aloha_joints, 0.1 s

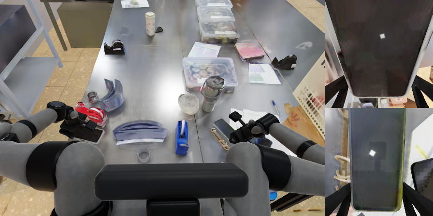R joints -12 80 -24 -111 47 45 -22, 413 -364 49, 28 18 -94, 54 -84 0, 64. L joints -47 61 -60 -78 -26 -3 -61, 446 422 61, 3 16 -99, -97 25 1, 80. Camera -82 19 851, 65 -2 -76, -1 -100 2
[-0.829, 1.060, -1.042, -1.362, -0.453, -0.053, -1.057, 0.88, -0.212, 1.392, -0.425, -1.942, 0.813, 0.781, -0.381, 0.71]

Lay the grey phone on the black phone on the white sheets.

[-0.833, 1.064, -1.043, -1.367, -0.447, -0.044, -1.060, 0.43, -0.209, 1.401, -0.424, -1.952, 0.823, 0.775, -0.361, 0.25]
